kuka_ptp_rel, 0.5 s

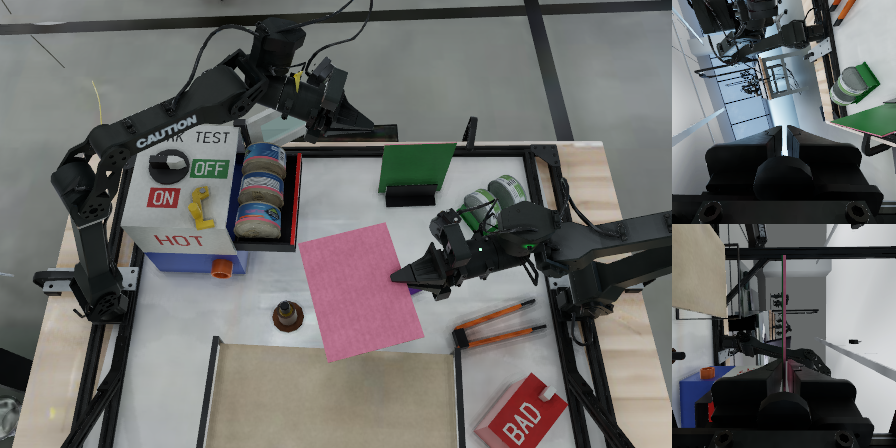R joints 0 63 33 29 -15 91, -42 -81 301, -25 97 0, 1 1 100, 3. L joints 37 110 102 -18 47 -61, 208 -39 336, -22 -93 -29, 24 24 -94, 0. Camera -304 9 1034, 43 0 -90, -1 -100 -1

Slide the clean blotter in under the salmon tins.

R: GRIP(0.0)
L: PTP_REL {A1 4.64, A2 4.36, A3 11.60, A4 -26.27, A5 -27.66, A6 22.06}
